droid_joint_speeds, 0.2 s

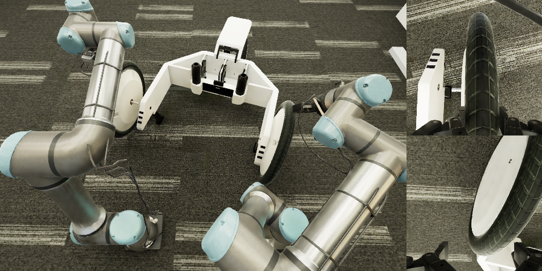R joints 46 -126 110 -94 -70 -42, 377 -365 431, 46 3 -89, -3 100 2, 88. L joints 89 -73 63 -80 -90 15, 615 432 387, 0 -1 -100, 27 96 -1, 46. Camera -104 37 1076, 50 -1 -86, -1 -100 1

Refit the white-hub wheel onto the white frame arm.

[0.00, 0.00, 0.00, 0.00, 0.00, 0.00, 0.00, -0.03, -0.02, 0.05, -0.02, 0.00, -0.02, 0.94]
